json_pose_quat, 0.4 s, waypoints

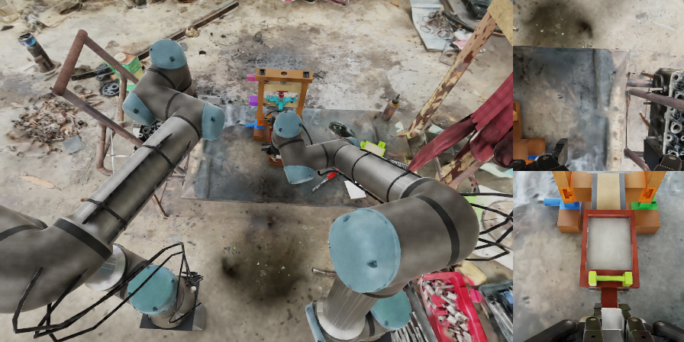R 507 -20 136, 34 0 -94, 0 -100 0, 21. L 488 270 303, 20 0 -98, -3 100 -1, 82. Camera -135 47 1015, 54 1 -84, 6 -100 2
{"right": {"position": [0.507, -0.020, 0.136], "rotation": [0.002, -0.985, 0.001, -0.173], "gripper": 0.021}, "left": {"position": [0.488, 0.270, 0.303], "rotation": [0.102, -0.015, 0.995, -0.002], "gripper": 0.082}}

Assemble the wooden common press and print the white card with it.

{"right": {"position": [0.513, -0.020, 0.136], "rotation": [-0.001, -0.985, -0.004, -0.173], "gripper": 0.000}, "left": {"rotation": [0.101, -0.015, 0.995, -0.002]}}
